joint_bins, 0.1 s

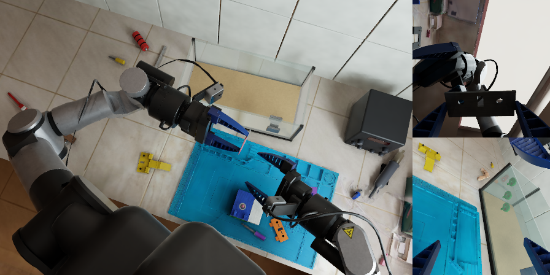R joints -39 -58 49 -103 52 -38 -36, 344 16 126, 4 94 -35, 72 22 66, 92. L joints -9 60 -11 -111 146 53 74, 340 88 259, 20 -98 0, 26 5 96, 75. Camera 127 12 1055, 21 17 -96, 64 -77 0

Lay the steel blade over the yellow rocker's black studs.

125 136 120 139 122 113 110 230 128 128 128 128 128 128 128 86
